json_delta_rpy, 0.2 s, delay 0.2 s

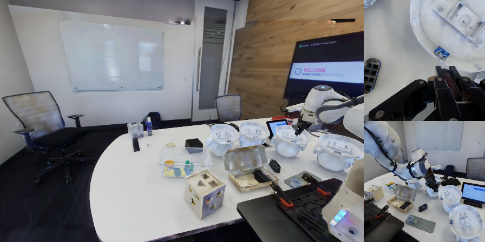R 477 -391 259, 30 -26 -92, -14 -96 23, 14. Camera -150 634 655, 89 -29 -35, -29 -96 3

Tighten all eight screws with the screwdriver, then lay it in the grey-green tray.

{"arm": {"position": {"x": -0.4, "y": -0.1, "z": 0.6}, "grip": 0.00}}
